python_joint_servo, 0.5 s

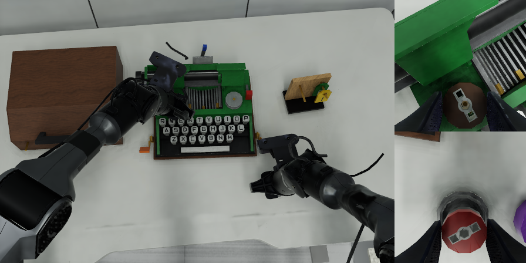R joints 27 94 -37 -9 29 25, 248 -207 38, 17 1 -99, 13 -99 1, 38. L joints -33 124 -92 3 32 -5, 444 11 83, 42 -26 -87, -52 -85 0, 38. Camera 23 -17 946, 37 -2 -93, -7 -100 0
right.servo_j([0.474, 1.642, -0.652, -0.153, 0.505, 0.437])
right.gripper.move(0.038)
left.servo_j([-0.573, 2.171, -1.600, 0.053, 0.564, -0.084])
left.gripper.move(0.038)

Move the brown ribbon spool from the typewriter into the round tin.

right.servo_j([0.363, 1.136, -0.541, -0.237, 0.768, 0.576])
right.gripper.move(0.027)
left.servo_j([-0.581, 2.128, -1.617, 0.061, 0.611, -0.090])
left.gripper.move(0.029)
